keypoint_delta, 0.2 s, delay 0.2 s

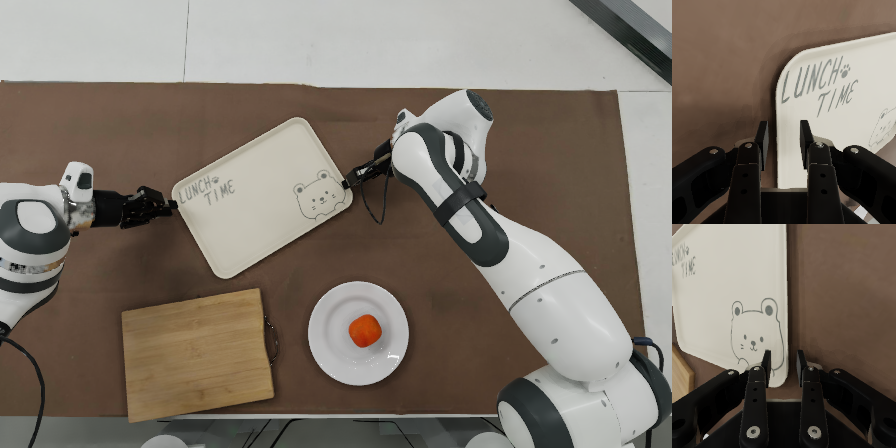R 53 843 233, -60 78 -19, 68 62 39, 31. L -370 835 166, 61 77 16, 67 -61 42, 29. Camera 872, 2 99 16, 100 -2 0

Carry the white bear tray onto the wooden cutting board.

R498510505496498501502503506 L501514506496503500502497505
